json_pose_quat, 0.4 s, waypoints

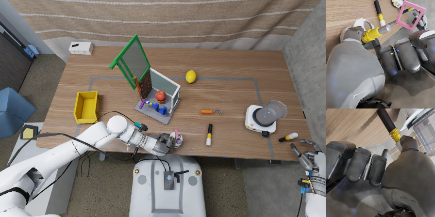R 333 -611 84, 81 35 -48, -40 92 -1, 34, tips -56 -140 237, -53 -184 238, -26 -143 137, -5 -145 133, 14 -152 126. L 353 -21 83, 64 -66 -40, -71 -70 2, 21, tips -57 154 216, -58 185 217, -29 154 120, -8 155 117, 11 162 110. Camera 146 2 863, 42 2 -91, 2 -100 -2
{"right": {"position": [0.333, -0.611, 0.084], "rotation": [0.501, -0.178, 0.841, 0.102], "gripper": 0.034, "thumb": [-0.056, -0.140, 0.237], "index": [-0.053, -0.184, 0.238], "middle": [-0.026, -0.143, 0.137], "ring": [-0.005, -0.145, 0.133], "little": [0.014, -0.152, 0.126]}, "left": {"position": [0.353, -0.021, 0.083], "rotation": [0.218, 0.775, -0.316, 0.502], "gripper": 0.021, "thumb": [-0.057, 0.154, 0.216], "index": [-0.058, 0.185, 0.217], "middle": [-0.029, 0.154, 0.120], "ring": [-0.008, 0.155, 0.117], "little": [0.011, 0.162, 0.110]}}

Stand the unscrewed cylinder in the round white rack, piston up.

{"right": {"position": [0.358, -0.602, 0.073], "gripper": 0.036, "thumb": [-0.056, -0.141, 0.237], "little": [0.014, -0.152, 0.125]}, "left": {"rotation": [0.217, 0.776, -0.315, 0.501], "gripper": 0.029, "thumb": [-0.059, 0.151, 0.216], "index": [-0.059, 0.186, 0.218]}}
